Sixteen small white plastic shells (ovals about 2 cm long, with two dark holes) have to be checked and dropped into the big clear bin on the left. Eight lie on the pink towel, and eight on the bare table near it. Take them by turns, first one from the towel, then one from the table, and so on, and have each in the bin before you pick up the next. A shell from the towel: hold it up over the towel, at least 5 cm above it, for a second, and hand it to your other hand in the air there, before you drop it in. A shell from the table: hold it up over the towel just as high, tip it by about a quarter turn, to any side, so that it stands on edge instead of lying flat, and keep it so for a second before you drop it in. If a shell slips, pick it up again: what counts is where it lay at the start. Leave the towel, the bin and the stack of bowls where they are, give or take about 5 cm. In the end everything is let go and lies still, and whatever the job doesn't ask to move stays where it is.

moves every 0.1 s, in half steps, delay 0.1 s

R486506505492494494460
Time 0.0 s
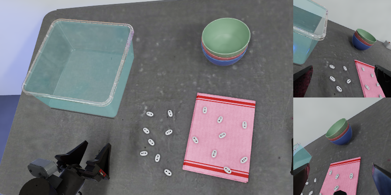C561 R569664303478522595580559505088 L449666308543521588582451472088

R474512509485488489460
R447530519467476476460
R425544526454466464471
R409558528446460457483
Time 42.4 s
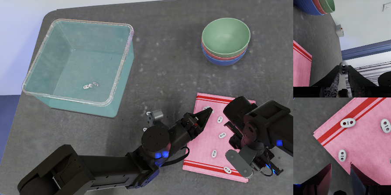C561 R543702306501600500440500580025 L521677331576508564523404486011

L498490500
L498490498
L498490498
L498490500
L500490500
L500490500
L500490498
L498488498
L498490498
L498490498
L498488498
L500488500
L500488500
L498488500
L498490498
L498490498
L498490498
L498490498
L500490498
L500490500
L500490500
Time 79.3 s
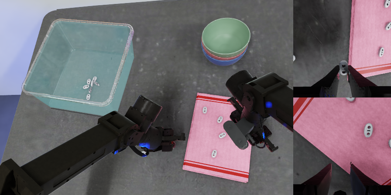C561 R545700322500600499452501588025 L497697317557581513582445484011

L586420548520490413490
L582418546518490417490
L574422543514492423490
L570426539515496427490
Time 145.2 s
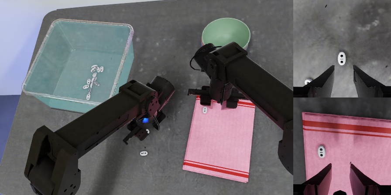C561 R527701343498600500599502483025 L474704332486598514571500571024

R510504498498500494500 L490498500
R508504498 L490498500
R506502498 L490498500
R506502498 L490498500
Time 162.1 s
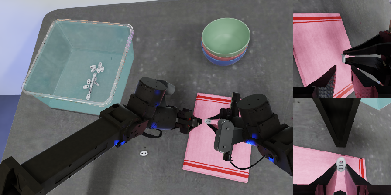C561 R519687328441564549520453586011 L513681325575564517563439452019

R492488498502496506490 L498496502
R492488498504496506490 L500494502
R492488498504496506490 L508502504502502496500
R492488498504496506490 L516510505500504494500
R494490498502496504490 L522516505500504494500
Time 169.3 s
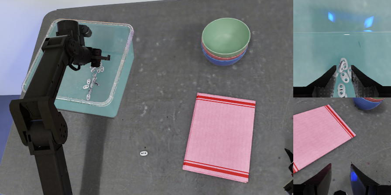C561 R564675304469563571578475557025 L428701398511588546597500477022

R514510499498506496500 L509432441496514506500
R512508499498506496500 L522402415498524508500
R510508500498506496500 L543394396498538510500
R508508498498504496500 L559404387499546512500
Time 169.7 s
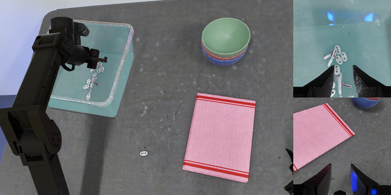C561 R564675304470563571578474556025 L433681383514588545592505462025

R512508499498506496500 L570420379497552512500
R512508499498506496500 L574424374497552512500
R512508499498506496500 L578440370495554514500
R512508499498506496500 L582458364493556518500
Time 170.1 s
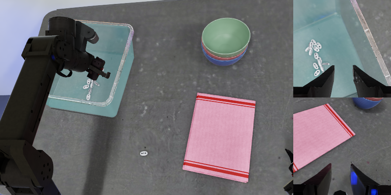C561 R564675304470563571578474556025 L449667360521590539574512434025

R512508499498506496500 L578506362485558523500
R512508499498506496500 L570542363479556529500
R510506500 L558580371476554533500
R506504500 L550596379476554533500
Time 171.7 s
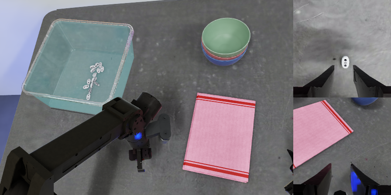C561 R566676304473564572579473555025 L472704315501600502506502400025

L492502492
L492502492
L492502492
L494500492
L494500494
L496500496
hold
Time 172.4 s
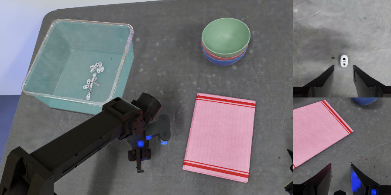C561 R566676304473564572579473555025 L471704314500600501506501400025

hold
hold
L496512498
L496526498
L498534500
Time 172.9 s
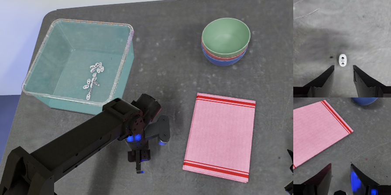C561 R566676304473564572579473555025 L470707313499600499506499400025

L500536504
L502526506
L502516504
L502508504500500498475
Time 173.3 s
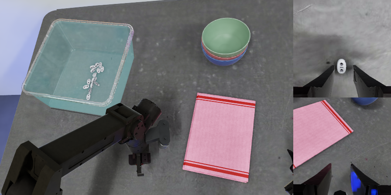C561 R566676304473564572579473555025 L470712313499600500506500400019

L502504502500500500475
L502502502500500500487
L502500502500500500489
L508484504504498494489
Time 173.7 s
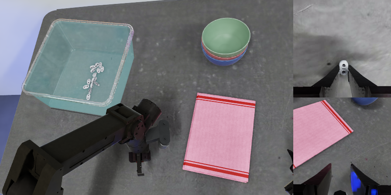C561 R566676304473564572579473555025 L470712313499600500506500400011

L516468505505494488489
L551450516516484461490
L579442524525474439490
L602436535532470422490
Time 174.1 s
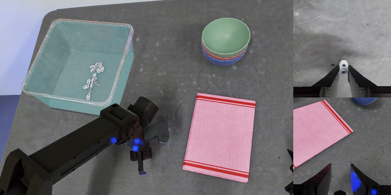C561 R566676304473564572579473555025 L477705315518598509514506401011

L612434541536470414490
L614430543536472414490
L612424543536474414490
L608420543534472418490
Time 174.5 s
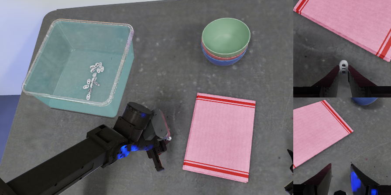C561 R566676304473564572579473555025 L497694322561570537539514409011

L602418541532472420490
L596416544532472422490
L588416542530472424490
L572420535527476433490
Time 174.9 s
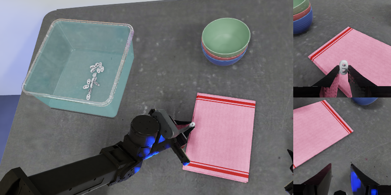C561 R566676304473564572579473555025 L513685327575537555555509417011

L555428529523480439490
L535446520518486455490
L523458513513492469490
L510468508507496482490
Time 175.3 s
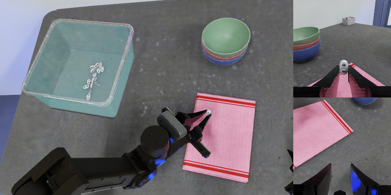C561 R566676304473564572579473555025 L521677330577509564564501423011

L504480504504498490490
L500488502502498494490
L500492500
L500492500
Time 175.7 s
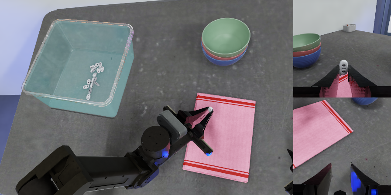C561 R566676304473564572579473555025 L521676331576508564564501423011

L500492500
L500492502
L500492500
L500492500
L500492502
L500492502
L500492500
L500492500
L500492502
L500492502
L500492502
L500490500
L500490500
L500492500
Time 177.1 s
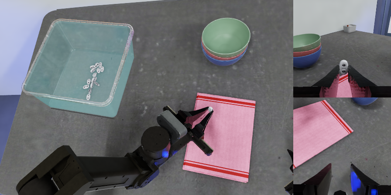C561 R566676304473564572579473555025 L521676331576507564564500423011

L500494500
L500494500
L500496500
hold
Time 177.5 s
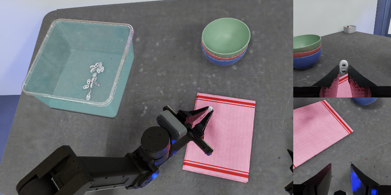C561 R566676304473564572579473555025 L521675331576507564564500424011

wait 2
L486494511498496502490
L473492519492494504490
L436486547482490511490
L411482564475486517490
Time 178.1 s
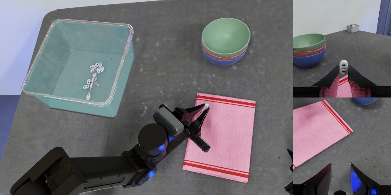C561 R566676304473564572579473555025 L515674335573511567568499426011

L389484575471484521490
L385490573467484522490
L381492572465484522490
L381486570467484522490
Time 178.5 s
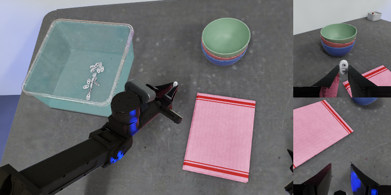C561 R566676304473564572579473555025 L493669351561532573577495437011

L381486570467484520490
L381486568467484520490
L379498568465484520490
L379506568463484522490
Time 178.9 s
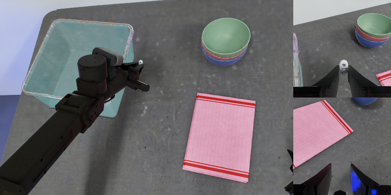C561 R566676304473564572579473555025 L470664367547551572586493449011

L379526568461482522490
L383538566461482520490
L387566561461482520490
L391582559461482520490
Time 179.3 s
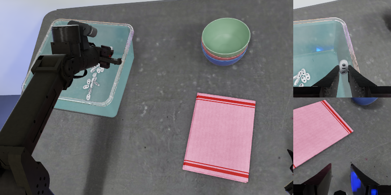C561 R566676304473564572579473555025 L444671384527574562593495465011

L404604555463482520490
L416614548467484518490
L440616541473488513490
L456612538478490511490
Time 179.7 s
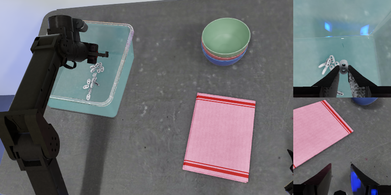C561 R566676304473564572579473555025 L430692394513586548597499476011

L477582527488494507490
L491556518494498504490
L499520512500500502514
L500506508500500500514
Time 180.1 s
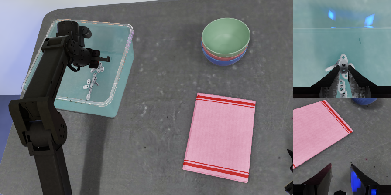C561 R566676304473564572579473555025 L428701397510589545597501478017

L500484492500500500517
L499468478500500498507
L501434442504500498500
L504404416510500498500
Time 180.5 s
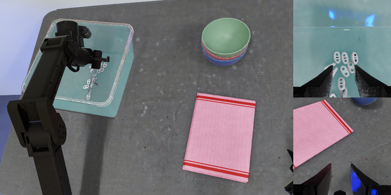C561 R566676304473564572579473555025 L428695390510589545598501478029

L509398391518500495500
L514408381524498495500
L514416375530498493500
L514414377536496492500
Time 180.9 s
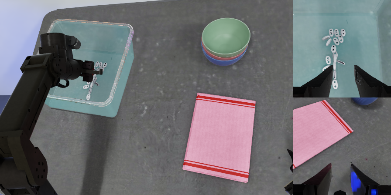C561 R566676304473564572579473555025 L429680368511583555598501479029

L516418375540496492500
L514424371540496492500
L514442369540498490500
L514454367540498490500
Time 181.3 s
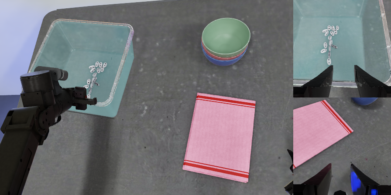C561 R566676304473564572579473555025 L432665339512564576598502483029

L511466385534496490500
L510472405530496493500
L507484436520498495500
L504492458512500497500
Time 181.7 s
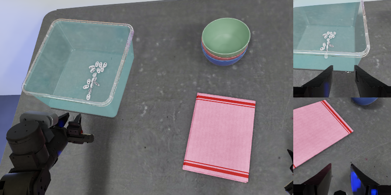C561 R566676304473564572579473555025 L433661323513549586599501485029

L501496480506500498500
L502496492
L502496498
L502496498
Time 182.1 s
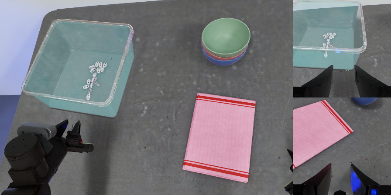C561 R566676304473564572579473555025 L433661321513548587599500485029

L502496498
L502496498
L502494498
L502494498
L502494498
L500494498
L500496498
L500494498
L502494498
L502494498
L502494498
L502494498
L502496498
L502496498
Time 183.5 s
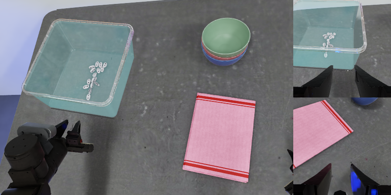C561 R566676304473564572579473555025 L433661321513548587599500485029

hold
hold
hold
hold
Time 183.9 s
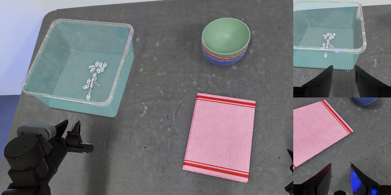C561 R566676304473564572579473555025 L433661321513547587599500485029

hold
hold
hold
hold
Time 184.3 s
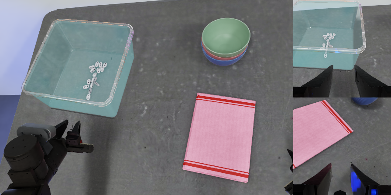C561 R566676304473564572579473555025 L433661321513547587599500485029

hold
hold
hold
hold
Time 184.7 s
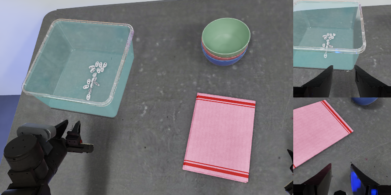C561 R566676304473564572579473555025 L433661321513547587599500485029

done
